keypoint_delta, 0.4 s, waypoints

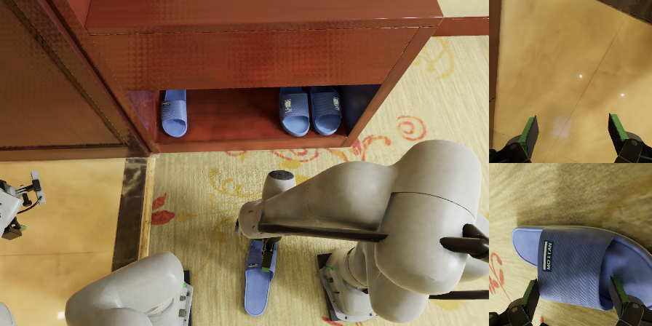R 70 1043 103, -10 82 -56, 14 57 81, 87. L -600 779 193, -20 98 7, 43 15 -89, 87. Camera 1086, 0 92 40, 100 0 0

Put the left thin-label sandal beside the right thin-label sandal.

R499499499500499497501504504 L496497501498500493493499501
